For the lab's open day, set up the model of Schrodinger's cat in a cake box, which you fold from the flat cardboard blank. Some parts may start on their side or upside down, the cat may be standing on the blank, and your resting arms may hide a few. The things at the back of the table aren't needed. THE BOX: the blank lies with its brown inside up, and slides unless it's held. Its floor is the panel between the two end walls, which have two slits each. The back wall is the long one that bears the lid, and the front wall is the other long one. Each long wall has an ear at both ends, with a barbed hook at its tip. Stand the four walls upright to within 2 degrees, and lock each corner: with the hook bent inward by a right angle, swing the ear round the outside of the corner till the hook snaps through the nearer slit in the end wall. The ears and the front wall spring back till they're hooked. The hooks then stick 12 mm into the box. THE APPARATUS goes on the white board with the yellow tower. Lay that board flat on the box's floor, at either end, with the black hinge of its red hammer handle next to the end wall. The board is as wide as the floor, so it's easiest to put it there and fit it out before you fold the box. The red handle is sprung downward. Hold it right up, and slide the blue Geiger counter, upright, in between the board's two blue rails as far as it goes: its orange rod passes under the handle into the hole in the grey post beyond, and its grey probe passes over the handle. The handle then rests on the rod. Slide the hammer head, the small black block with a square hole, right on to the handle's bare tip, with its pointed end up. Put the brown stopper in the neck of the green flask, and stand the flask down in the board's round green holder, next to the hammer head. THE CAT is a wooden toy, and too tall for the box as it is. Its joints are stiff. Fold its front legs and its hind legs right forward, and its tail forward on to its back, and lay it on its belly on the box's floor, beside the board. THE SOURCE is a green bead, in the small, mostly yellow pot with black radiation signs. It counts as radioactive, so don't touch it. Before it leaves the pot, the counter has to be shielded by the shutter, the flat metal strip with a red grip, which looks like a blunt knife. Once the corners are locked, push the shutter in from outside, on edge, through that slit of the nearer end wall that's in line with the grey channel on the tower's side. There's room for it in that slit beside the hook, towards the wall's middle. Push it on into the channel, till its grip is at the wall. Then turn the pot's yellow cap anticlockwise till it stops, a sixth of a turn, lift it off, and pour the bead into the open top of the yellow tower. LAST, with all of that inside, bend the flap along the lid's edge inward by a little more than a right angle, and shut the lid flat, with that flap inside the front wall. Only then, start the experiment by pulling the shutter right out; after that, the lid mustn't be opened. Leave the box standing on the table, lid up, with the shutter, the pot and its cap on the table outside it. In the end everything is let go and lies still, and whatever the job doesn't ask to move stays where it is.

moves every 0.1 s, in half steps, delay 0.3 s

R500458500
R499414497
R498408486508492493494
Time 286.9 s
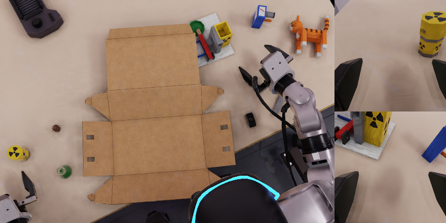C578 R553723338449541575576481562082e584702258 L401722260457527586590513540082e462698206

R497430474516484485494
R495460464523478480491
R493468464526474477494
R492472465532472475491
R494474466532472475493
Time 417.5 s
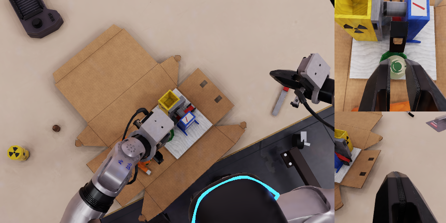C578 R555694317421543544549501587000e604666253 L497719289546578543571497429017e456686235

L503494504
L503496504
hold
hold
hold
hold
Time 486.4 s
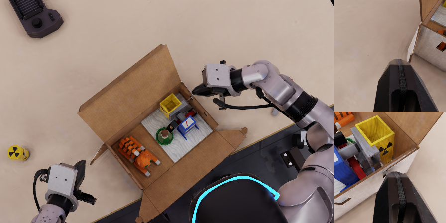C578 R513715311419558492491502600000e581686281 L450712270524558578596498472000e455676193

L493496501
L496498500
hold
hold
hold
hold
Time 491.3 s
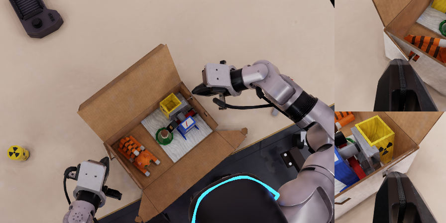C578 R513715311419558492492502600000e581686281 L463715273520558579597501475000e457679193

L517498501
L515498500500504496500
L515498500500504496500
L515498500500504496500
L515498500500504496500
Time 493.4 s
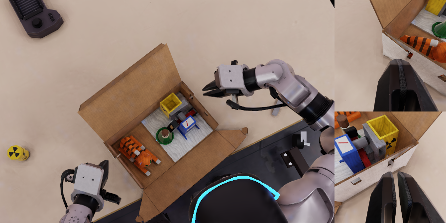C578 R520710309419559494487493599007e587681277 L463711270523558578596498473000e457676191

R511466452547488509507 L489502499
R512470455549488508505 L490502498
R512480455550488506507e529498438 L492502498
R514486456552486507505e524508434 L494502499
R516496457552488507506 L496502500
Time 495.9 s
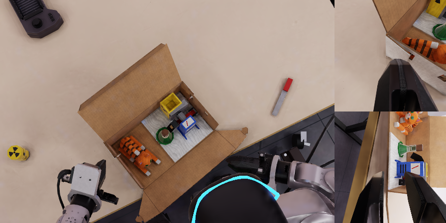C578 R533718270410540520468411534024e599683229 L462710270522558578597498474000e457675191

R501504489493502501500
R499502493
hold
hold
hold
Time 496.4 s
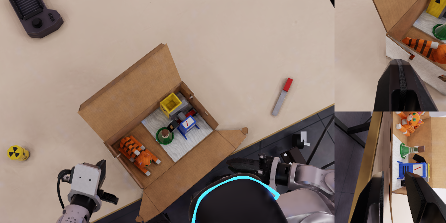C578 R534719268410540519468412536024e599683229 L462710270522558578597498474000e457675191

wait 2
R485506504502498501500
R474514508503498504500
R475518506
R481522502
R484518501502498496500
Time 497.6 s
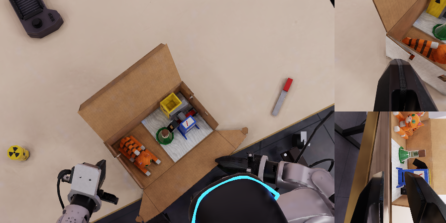C578 R527721270409537519472411535024e597689230 L462710270522558578597498474000e457675191

R485510504
R490508502
R496508500
R501506498
R500506500
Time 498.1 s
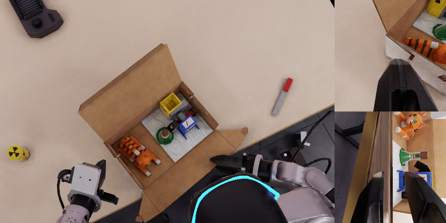C578 R524723270409537519471411535024e595692231 L462710270522558578597498474000e457675191

R500504500
R500504500501498498475
R500504500500498500475
R500502500500498500489
hold
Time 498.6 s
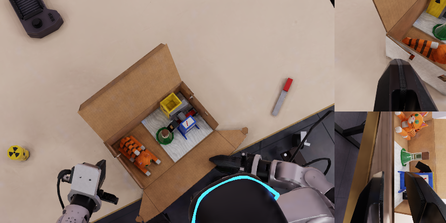C578 R524723270409537519471411535018e595692231 L462710270522558578597498474000e457675191

hold
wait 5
R498492499488504492498
R496486500479506484498
R492480503471508478498
R491480505467510476498
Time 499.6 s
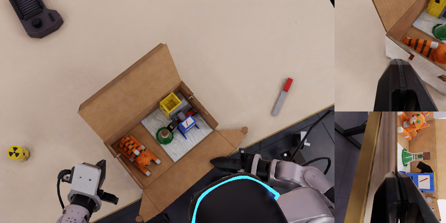C578 R524723271410538518470412536003e595692232 L462710270522558578597498474000e457675191

R490480507467512476498
R492482507467512476498
R493484510466512478498
R493486510466514478498
R493488510464514477498e426570532
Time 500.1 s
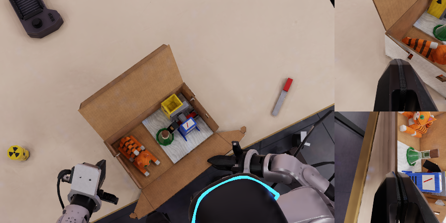C578 R522720271419557512458428555002e594694235 L462710270522558578597498474000e457675191

R493488510464516479498e391582522
R493488510465514479498
R499490511467512476498
R500494509463512476498
R493492506461516480498
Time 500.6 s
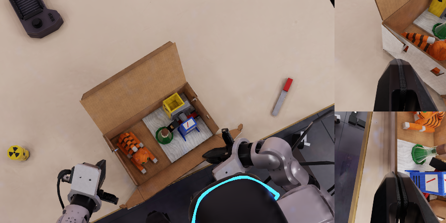C578 R519717273429571500452452573003e582705246 L462710270522558578597498474000e457675191

R494494499472512489498
R496500500472510489498
R496500505470510488498e488472550
R495498511475508488498
R495500511473510487498
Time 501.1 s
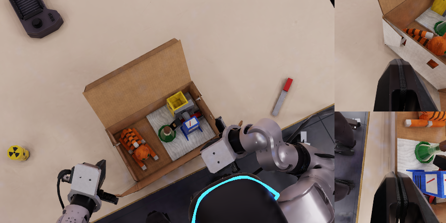C578 R518715275441580488451476584003e579701267 L462710270522558578597498474000e457675191

R494500513471512486498
R496498514476510489498
R499500511486508493498
R499498506495506497498
R498494508
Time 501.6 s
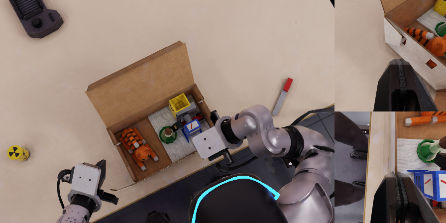C578 R517715277447581475454497589003e576696276 L462710270522558578597498474000e457675191

R498494508
R498494508
R498496508
R498496508
R499498506
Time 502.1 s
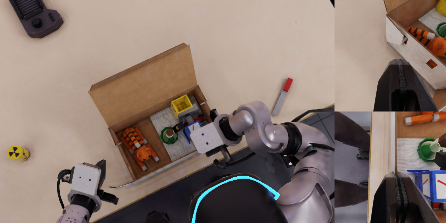C578 R517715277449581472455503589003e575695277 L462710270522558578597498474000e457675191

R499498506
R498498504
hold
hold
hold
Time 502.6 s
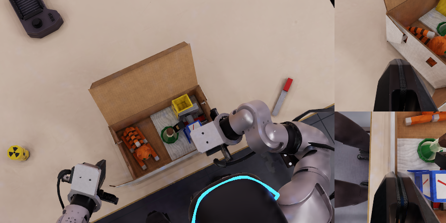C578 R517715277449581472456503590003e575695278 L462710270522558578597498474000e457675191

hold
L501492470500510500500
L503486442500520500500
L501476432504524502500
L501472461508520506500
L500488467506516505500
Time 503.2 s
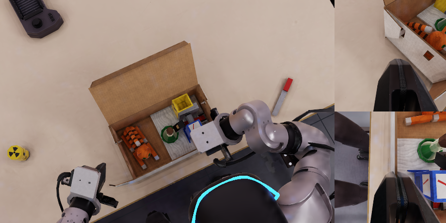C578 R517715277449581472456503590003e575695278 L463710266525560576596497472000e458674189

L500504467503514504500
L499512464502512501500
L500512471502510501500
L500510476500508500500
L502512477498506499500
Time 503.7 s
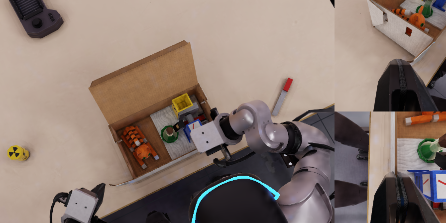C578 R517715277448581473457503590003e575695278 L463708256534558574591499459000e464673181

L503510479498506499500
L502510481
L502510481499504497500
L502510481499504497500
L502508486
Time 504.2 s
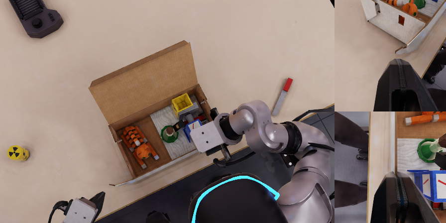C578 R517715277448581473457503590003e575695278 L463710252538558572588501453000e466673179

L502506492
L503504495
L503504495
L502502496
L502502496
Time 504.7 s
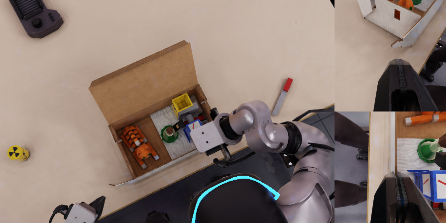C578 R517715277448581473457503590003e575695278 L463711250540558571587501451000e467674179

L502502496
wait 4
L508510517
L516522532
L514520526
L509514519
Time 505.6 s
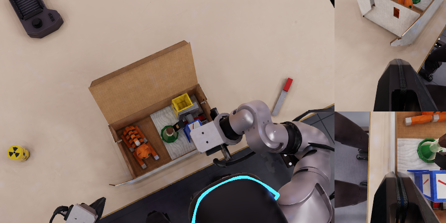C578 R517715277448581473457503590003e575695278 L463712249540558571587499451000e467674179

L503506521
L505502527
L509502524
L513502519
L517502517
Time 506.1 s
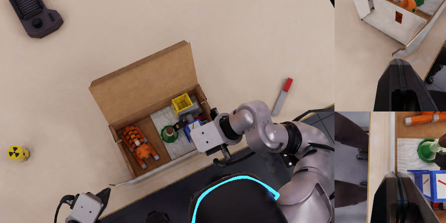C578 R517715277448581473457503590003e575695278 L465714255541558571587499451000e464676182

L516500514
L506498507
L496498500
L487498499
L484498497
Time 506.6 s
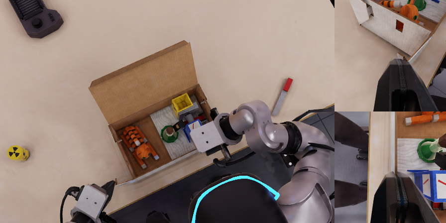C578 R517715277448581473457503590003e575695278 L468715259540558571587499452000e462677184

L487496499
L493496501
L496498503
L496498503
L498498504
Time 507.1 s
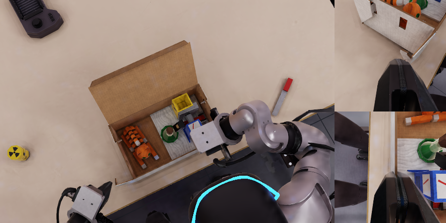C578 R517715277448581473457503590003e575695278 L466715258540558571588498452000e462677184

L498498504
hold
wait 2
L506502487
L511504472
L517502468
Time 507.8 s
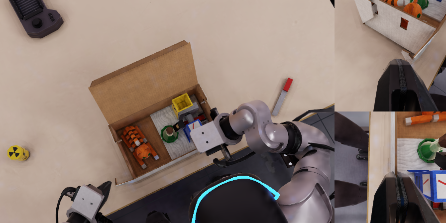C578 R517715277448581473457503590003e575695278 L466715258540558571587499451000e462676184

L518498471
L527496490
L534496507
L521498530
L505502542
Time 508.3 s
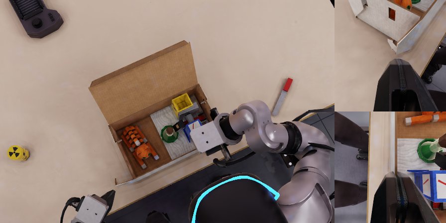C578 R517715277448581473457503590003e575695278 L468715253540558571587499451000e466676181

L497504530
L502508525497496496500
L506506525
L509504528
L508504515
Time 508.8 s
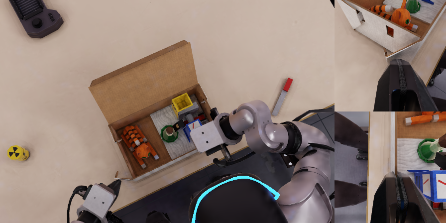C578 R517715278448581473457502590003e575695278 L471715259541558571586501450000e462677184

L512504512
L513502510
L516500514
L513500510
L516500508
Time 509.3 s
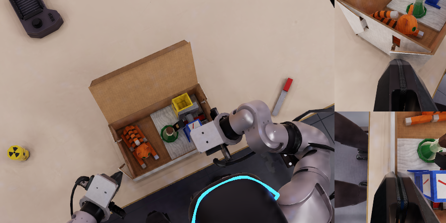C578 R517715278448581473457502590003e575695278 L472715264540558571587501451000e460679188

L517500506
L521500507
L520498505
L517496501501504494500
L509498500
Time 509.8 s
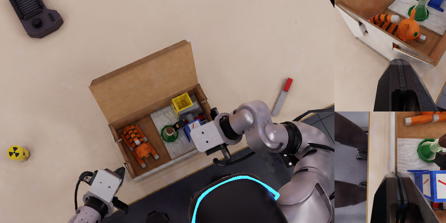C578 R517715278448581473457502590003e575695278 L473716267537559572588501453000e459679190

L511498501
L511498501
L512498499
L510496498
L510496498
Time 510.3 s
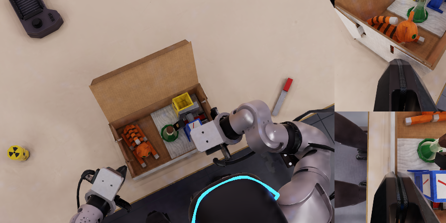C578 R517715278448581473457502590003e575695278 L474716267538559572588501453000e458680191

L510496498
L497496507
L482498514
L482498514
L483498518
L483502523
L482504525
L483508517
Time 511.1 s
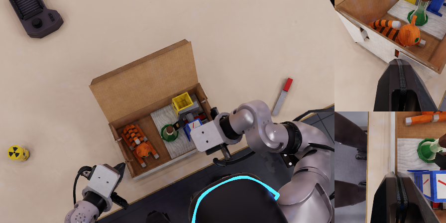C578 R517715278448581474457502590003e575695278 L473715269541557571587499450000e457681193

L483508512
L485506508
L492506507
L499504506
L505502509
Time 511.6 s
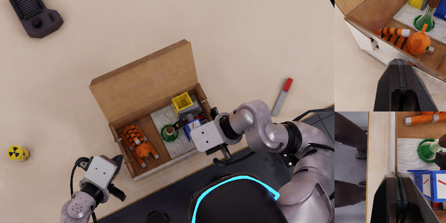C578 R517715278448581474457502590003e575695278 L472715274542556571586499450000e456682197

L506500507
L506498505
L505496503
L505496503
L505496503
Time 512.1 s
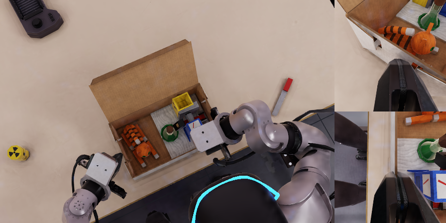C578 R517715278448581474457502590003e575695278 L471716275539559571588500452000e455682198

L505496503
L505496503
L505496503
L505496503
R500500500500498500514 L505496503
R500500500500498500514 L505496503
R501500503500502500510 L501496503
R500502504 L494498504
R500502504 L494498504
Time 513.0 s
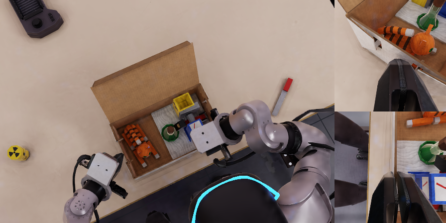C578 R517714277449581473456502590010e575695278 L472716274540558571587499451000e455682198

R500502504 L495498502
L496500500
R515478509 L496500500
R530456516
R544450518500508504500 L498504499
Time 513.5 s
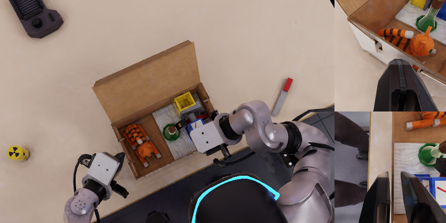C578 R517714277449581472456503590015e575695278 L473715275541557571587499451000e455683198

R546458515499518511500
R551474515499526517494
R551480519502532519494
R553486525504534520494e554510426
R550488525505534522500e548508421
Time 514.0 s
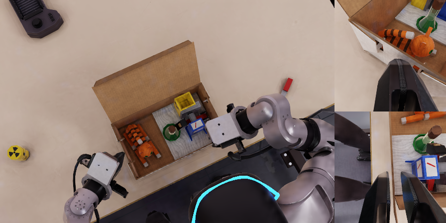C578 R524708280444579475463503593014e582691276 L473715275541557571587499451000e455683198

R551494524505532522492
R550498525505532522494
R548504525505530518500
R546508519504526515500e514500432
R539508516504522511500e517490444
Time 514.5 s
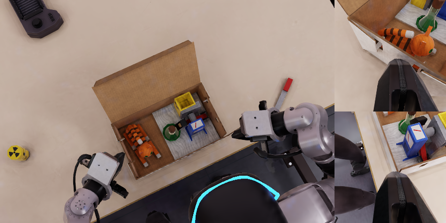C578 R536707284428569492490501599000e592694258 L473715275541557571587499451000e455683198

R528508511502516510500
R520506509502512510500
R517508506501510507500
R516508503499508506500e514482475
R515510500500508504500e517476477
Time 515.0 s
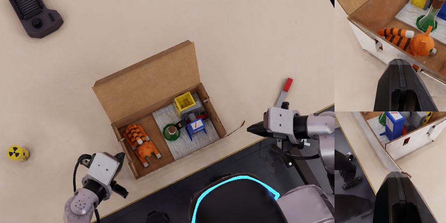C578 R545709288422562507509500600000e595695245 L473715275541557571587499451000e455683198

R513508500497506505500
R510506502499506506500
R509504500498504504500
R505504498
R504502497
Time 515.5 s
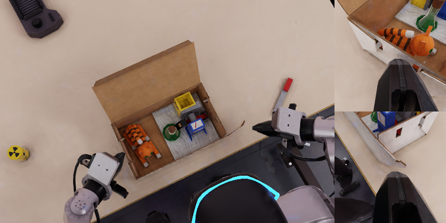C578 R548711289420558513516500599000e596693240 L473715275541557571587499451000e455683198

R502502496e507488494
R502502496e507488494
R501502494
hold
hold
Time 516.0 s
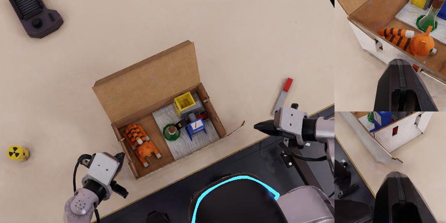C578 R549712290419557515518500598000e596693239 L473715275541557571587499451000e455683198

hold
hold
hold
hold
R488516507
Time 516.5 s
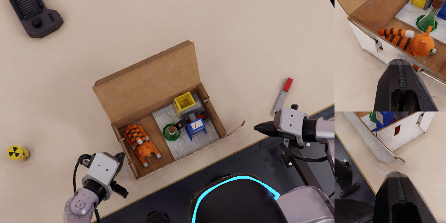C578 R549712289419557514517501598000e596693239 L473715275541557571587499451000e455683198

R475532515
R481530513
R482520509
R482508511
R476504513
R477502511
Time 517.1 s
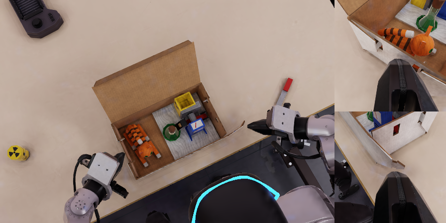C578 R546715291419557513517501599000e595694241 L473715275541557571587499451000e455683198

R476502504
R478500496
R481500493
R493500497
R502500501
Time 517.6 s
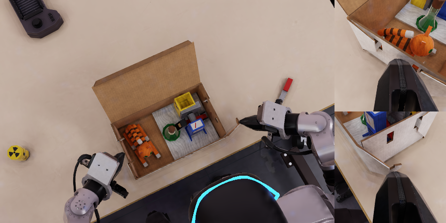C578 R541716293419557515519501598000e594696245 L472715275541558571587499451000e455683198

R509500504
R510498507
R507498508
R505496504
R501496503
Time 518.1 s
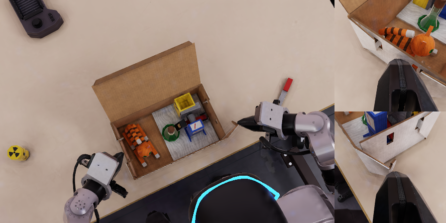C578 R541716293419557513518502598000e594696245 L472716275540558571588499452000e455683198

R501496503
hold
hold
hold
hold
hold
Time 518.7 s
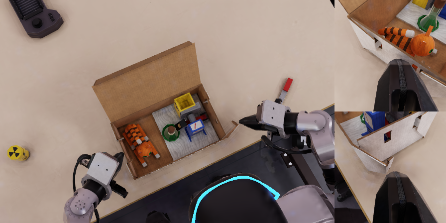C578 R541716294419557514518501598000e594696245 L472716275540558571587499452000e455683198

hold
R510500489
R517502477503502499500
R519500469
R512498470
R493498477
R474498481
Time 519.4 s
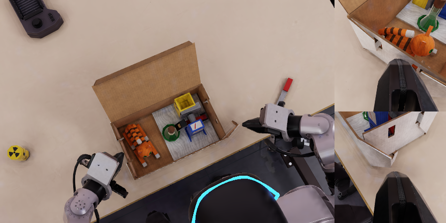C578 R544717291420558514518501598000e595695243 L472716275540558571587499451000e455683198

R465500504
R465502523
R479506521
R480510515495502497500
R474510512
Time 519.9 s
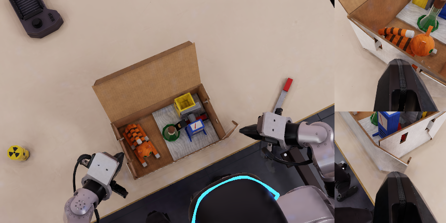C578 R540715289419557515517498599000e594695240 L472716275540558571587499451000e455683198

R472506513
R482508505
R485508500
R483506499
R481502498
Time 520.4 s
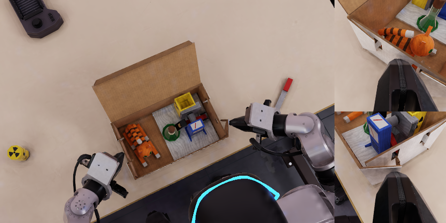C578 R535715293419557515517499598000e592698248 L472715275540558571587499451000e455683198

R484502497
R485502495
R481502493e501498507
R478502490e501498507
R482500487
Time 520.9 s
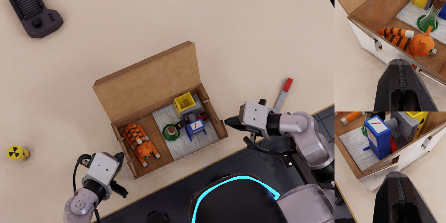C578 R532716293420558515519500598000e591698250 L472715275540558571587499451000e455683198

R485498489
R491500491
R491500491
R493498492
R491498491
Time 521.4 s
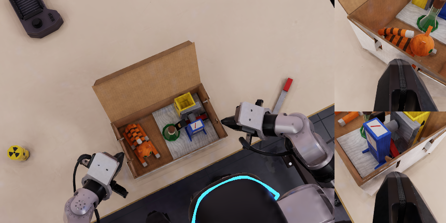C578 R530716294421559517520499598000e591698251 L472715275540558571587499451000e455683198

R493498490
R494498493
R494498493
R511494501
R523490507
R524490509
R528492520
